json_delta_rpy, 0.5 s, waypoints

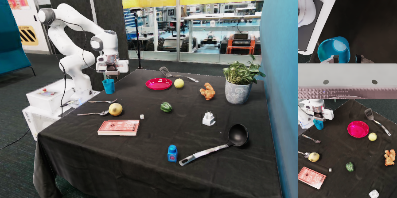R 269 11 109, -9 -5 -100, 86 50 -10, 34. Camera 1011 -907 527, -42 78 -46, 90 44 -7

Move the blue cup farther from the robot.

{"arm": {"position": {"x": 0.2, "y": -1.4, "z": -37.3}, "rotation": {"roll": 0.0, "pitch": 0.2, "yaw": 0.1}, "grip": 0.42}}
